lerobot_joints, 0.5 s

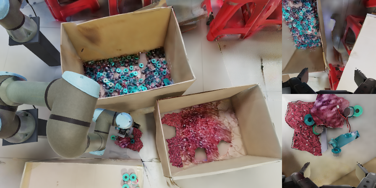R joints 71 -28 116 -179 -87 -79, 510 -280 110, 3 6 -100, -88 48 0, 88. L joints 72 -126 111 -104 -83 -14, 377 318 825, 49 -2 -87, 3 100 0, 88. Camera 571 -405 1304, 3 25 -97, 99 -12 0
{"right_j1.pos": 70.9, "right_j2.pos": -28.1, "right_j3.pos": 116.1, "right_j4.pos": -179.2, "right_j5.pos": -86.6, "right_j6.pos": -79.4, "right_grip.pos": 100, "left_j1.pos": 72.0, "left_j2.pos": -126.2, "left_j3.pos": 111.0, "left_j4.pos": -103.7, "left_j5.pos": -83.0, "left_j6.pos": -13.8, "left_grip.pos": 100}

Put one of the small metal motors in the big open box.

{"right_j1.pos": 71.1, "right_j2.pos": -21.3, "right_j3.pos": 114.6, "right_j4.pos": -183.9, "right_j5.pos": -86.7, "right_j6.pos": -84.3, "right_grip.pos": 100, "left_j1.pos": 72.0, "left_j2.pos": -126.2, "left_j3.pos": 111.0, "left_j4.pos": -103.7, "left_j5.pos": -83.0, "left_j6.pos": -13.8, "left_grip.pos": 100}
